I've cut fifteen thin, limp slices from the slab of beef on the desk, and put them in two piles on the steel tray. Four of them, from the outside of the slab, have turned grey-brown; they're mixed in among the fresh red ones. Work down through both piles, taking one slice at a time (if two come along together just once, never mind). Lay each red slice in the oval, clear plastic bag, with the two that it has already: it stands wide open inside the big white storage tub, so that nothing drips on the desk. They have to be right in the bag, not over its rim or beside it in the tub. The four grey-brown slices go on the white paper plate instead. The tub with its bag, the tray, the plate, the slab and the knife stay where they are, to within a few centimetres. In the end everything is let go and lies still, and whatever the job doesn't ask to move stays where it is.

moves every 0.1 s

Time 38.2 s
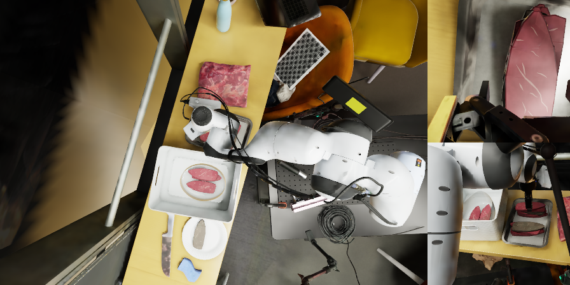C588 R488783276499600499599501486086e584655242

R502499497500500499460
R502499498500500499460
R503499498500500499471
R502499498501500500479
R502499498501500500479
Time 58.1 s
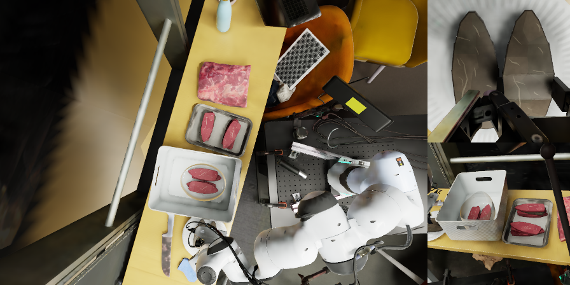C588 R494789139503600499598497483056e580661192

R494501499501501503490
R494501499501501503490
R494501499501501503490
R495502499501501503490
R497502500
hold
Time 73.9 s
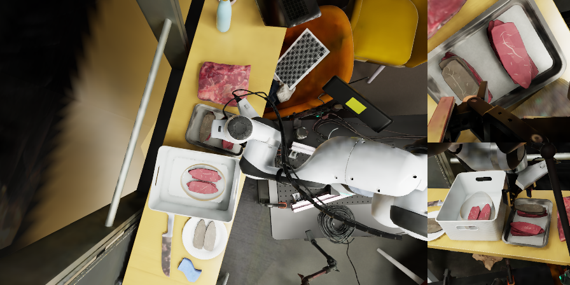C588 R519749267502600503562501422089e614622228

R504587509496468502500
R496586501497471502500
R491573496498477503500
R488561496498481503500
R487544499499488504500
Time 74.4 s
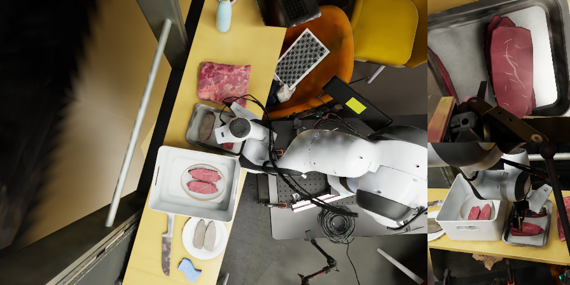C588 R522778267503600500586498449089e601632235

R487533502499493503500
R488523504500496503500
R489517505500498503500
R490512505500498503500
R491509506500498503500
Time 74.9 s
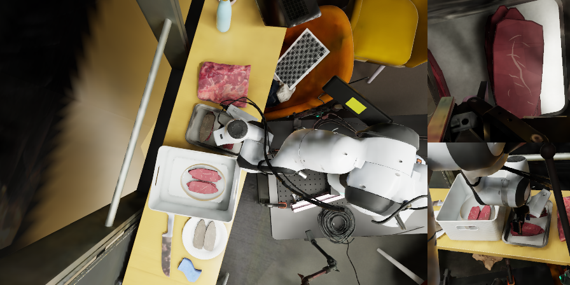C588 R521784266503600500587498452089e597636237

R492507506500498503500
R492507506500499503500
R493507506500499503500
R493507505500499503500
R494507504
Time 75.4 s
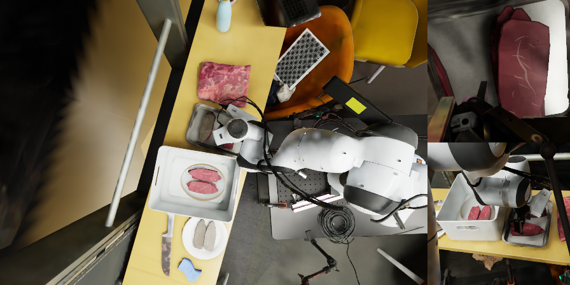C588 R520785267501600500588499453089e596637237

R496505503
R497503501
hold
hold
R500498499
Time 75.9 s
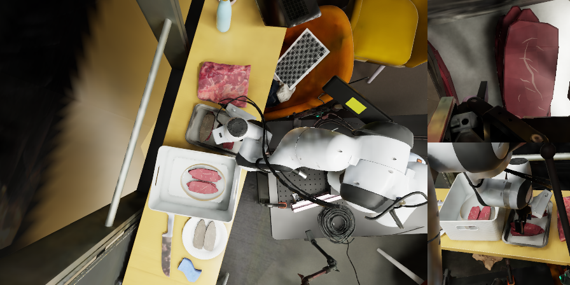C588 R519787267500600500588500453089e595638238

R501498499
R501499499
R501499499
R501499499
R501499499
R501499499
R501499499
R502499499500500500460
R502499499500501500460
R502499500500501500460
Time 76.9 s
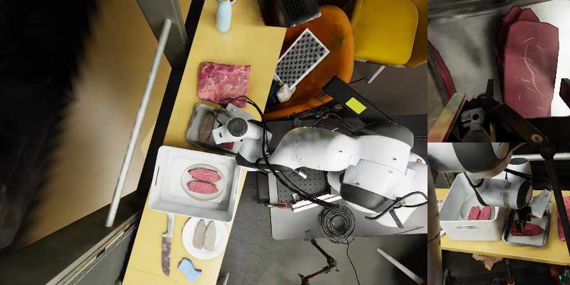C588 R519786267500600500588500453075e595638238

R502499500500500500461
R502499500501500500471
R502499500501500500479
R502499500501500500479
R502499500501500500479
R502492500
R502485500
R502467500500506500490
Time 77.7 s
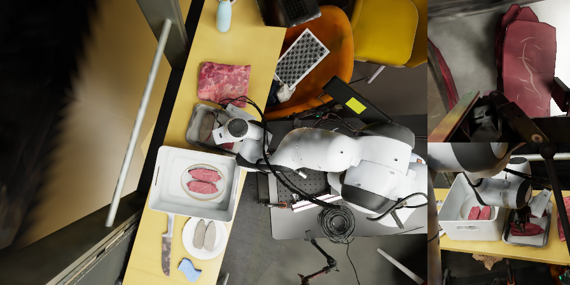C588 R519785267499600500588501453056e597636237

R502450501500511499490
R504428501500520499490
R505411499500526499490
R504401494500531499490
R503398488499535499490
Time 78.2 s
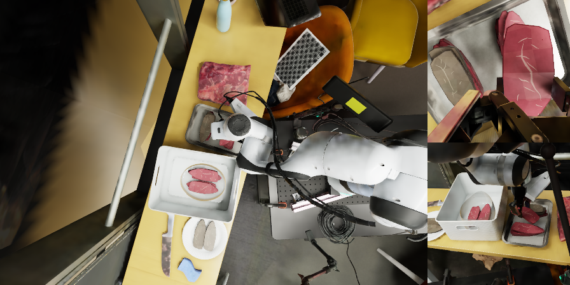C588 R517759268499600501573502432056e607626232

R497418476499535499490
R489438467499535499490
R486466467499530498490
R484486471499526498490
R488498485500517497490
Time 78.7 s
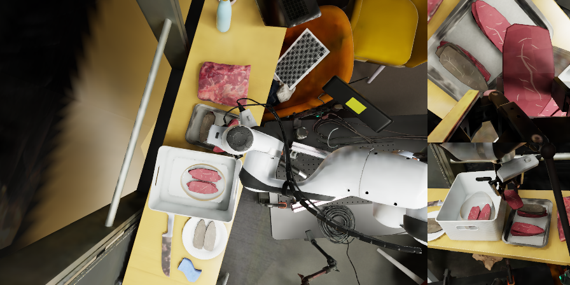C588 R514740255498600500544501410056e618619225

R492502497500511497490
R494502504500506498490
R494501508500504498490
R494501507500503498490
R494501507500503498490
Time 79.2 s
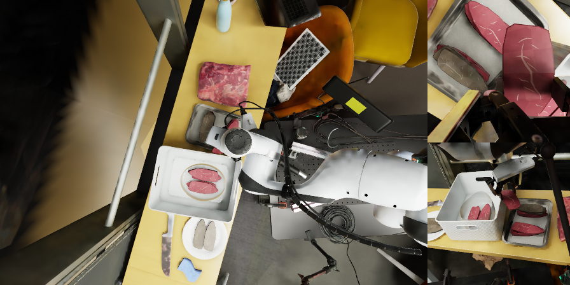C588 R513740254498600500539501408056e617620224

R494501506
R495502504
R497501503
hold
hold
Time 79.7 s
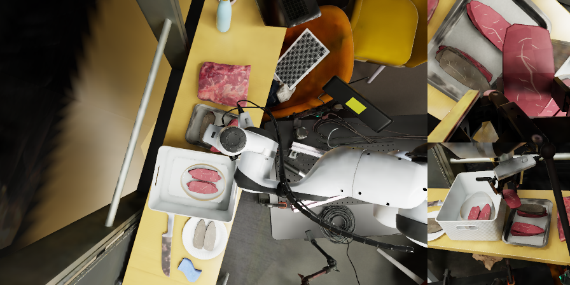C588 R511740255500600500537500407056e615621225

R502499500
R502499500
R502499500
R502499500
R502499500
R502499499
R502499499
R502499499
R498499492501503500490
R494499484501506500490
R486500469501511500490
R478500456500515500490
